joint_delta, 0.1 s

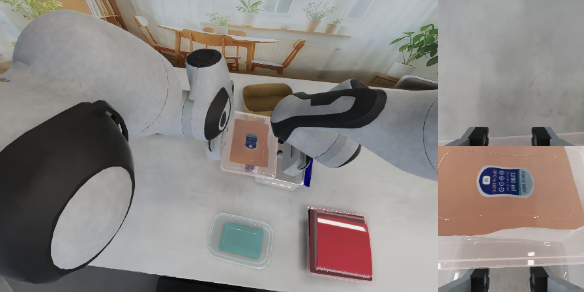R joints -25 29 32 -127 18 154 -57, 548 -117 85, 2 39 -92, 100 -3 1, 33. L joints -9 24 -8 -124 -11 150 -51, 548 49 100, 0 -16 -99, 100 -1 0, 35. Camera 137 2 768, 49 7 -87, 16 -99 1

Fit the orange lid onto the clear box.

R476488516491513484480502 L488505488507493501492501
